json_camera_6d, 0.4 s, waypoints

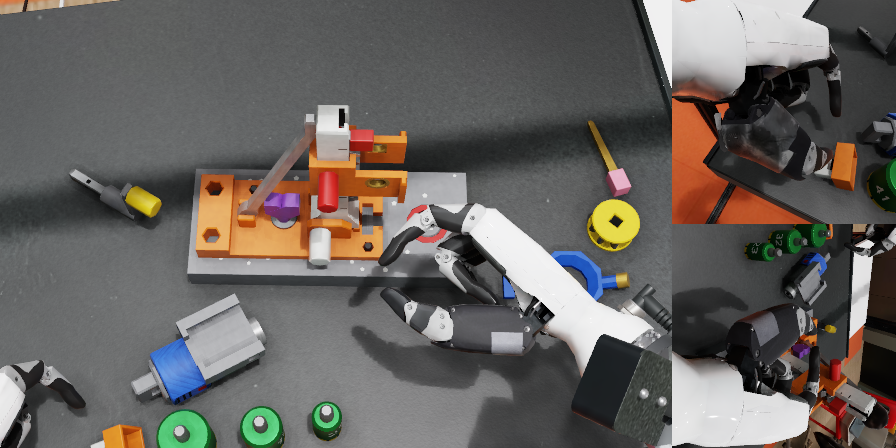R 34 37 659, -97 11 22, -5 -97 23, 17, tips 11 89 181, 0 121 181, -11 82 116, -28 85 117, -46 87 119. L -190 155 715, 57 15 81, 24 91 -34, 36, tips 6 -76 185, -4 -130 181, -16 -83 118, -33 -83 117, -51 -87 118. Camera 769, 0 -39 -92
{"right": {"position": [0.034, 0.037, 0.659], "rotation": [-0.242, -0.213, -0.946, -0.052, -0.971, 0.232], "gripper": 0.017, "thumb": [0.011, 0.089, 0.181], "index": [0.000, 0.121, 0.181], "middle": [-0.011, 0.082, 0.116], "ring": [-0.028, 0.085, 0.117], "little": [-0.046, 0.087, 0.119]}, "left": {"position": [-0.190, 0.155, 0.715], "rotation": [0.788, -0.386, -0.480, 0.237, 0.910, -0.341], "gripper": 0.036, "thumb": [0.006, -0.076, 0.185], "index": [-0.004, -0.130, 0.181], "middle": [-0.016, -0.083, 0.118], "ring": [-0.033, -0.083, 0.117], "little": [-0.051, -0.087, 0.118]}}

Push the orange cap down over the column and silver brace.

{"right": {"position": [0.034, 0.037, 0.659], "rotation": [-0.242, -0.212, -0.947, -0.052, -0.972, 0.231], "gripper": 0.022, "thumb": [0.011, 0.089, 0.181], "index": [0.000, 0.120, 0.181], "middle": [-0.011, 0.082, 0.116], "ring": [-0.028, 0.085, 0.117], "little": [-0.046, 0.087, 0.119]}, "left": {"position": [-0.192, 0.173, 0.717], "rotation": [0.790, -0.413, -0.453, 0.246, 0.890, -0.383], "gripper": 0.043, "thumb": [0.006, -0.077, 0.185], "index": [-0.004, -0.130, 0.181], "middle": [-0.016, -0.083, 0.118], "ring": [-0.033, -0.083, 0.117], "little": [-0.051, -0.087, 0.118]}}
